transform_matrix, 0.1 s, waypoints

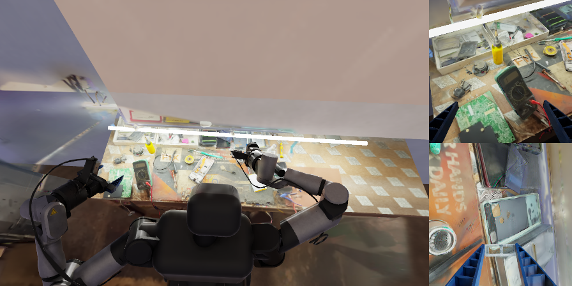R 474 -180 50, 68 22 -70, 73 -12 67, 38. L 245 409 226, 74 -31 -60, -39 -92 0, 101. Camera -83 -42 1116, 48 3 -88, 5 -100 0
right matrix: -0.059 0.735 0.676 0.474 0.969 -0.121 0.216 -0.180 0.240 0.667 -0.705 0.050; gripper: 0.038
left matrix: 0.549 -0.387 0.741 0.245 -0.233 -0.922 -0.309 0.409 0.802 -0.003 -0.597 0.226; gripper: 0.101

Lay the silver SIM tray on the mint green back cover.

right matrix: -0.059 0.735 0.675 0.478 0.968 -0.122 0.218 -0.179 0.243 0.667 -0.705 0.048; gripper: 0.032
